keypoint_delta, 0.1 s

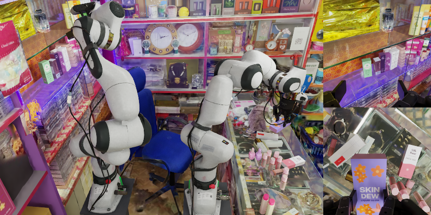R 662 886 1224, -9 100 -3, 53 2 -85, 45. L -422 309 1210, -71 40 58, 64 0 77, 89. Camera 1111, -2 52 86, 100 5 0

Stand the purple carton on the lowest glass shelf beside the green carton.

R411474551540503471502500544 L500500500500500500500500500
